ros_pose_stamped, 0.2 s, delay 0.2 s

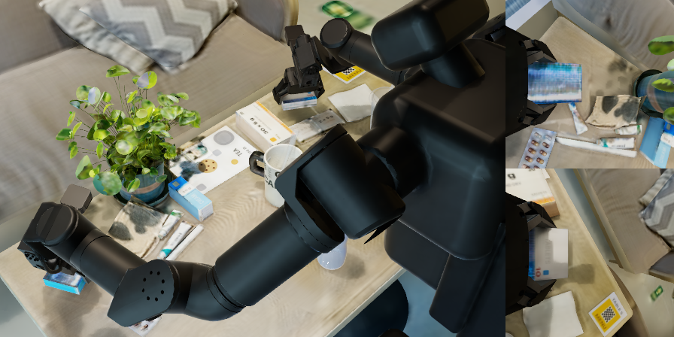R 582 -297 47, 29 -18 -94, -51 -86 0, 92. L 508 451 47, 22 -18 -96, -86 -50 -11, 79. Camera -334 710 1164, 51 -47 -71, -68 -73 0
right_pose: {position: {x: 0.5824, y: -0.2970, z: 0.0466}, orientation: {x: 0.950, y: -0.260, z: 0.167, w: 0.048}}
right_gripper: {position: 0.0921}
left_pose: {position: {x: 0.5075, y: 0.4511, z: 0.0469}, orientation: {x: 0.855, y: -0.498, z: 0.142, w: 0.020}}
left_gripper: {position: 0.0787}

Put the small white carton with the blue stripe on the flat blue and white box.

right_pose: {position: {x: 0.5761, y: -0.2563, z: 0.0760}, orientation: {x: 0.967, y: -0.187, z: 0.171, w: 0.034}}
right_gripper: {position: 0.0862}
left_pose: {position: {x: 0.4597, y: 0.4231, z: 0.0596}, orientation: {x: 0.821, y: -0.554, z: 0.138, w: 0.028}}
left_gripper: {position: 0.0725}
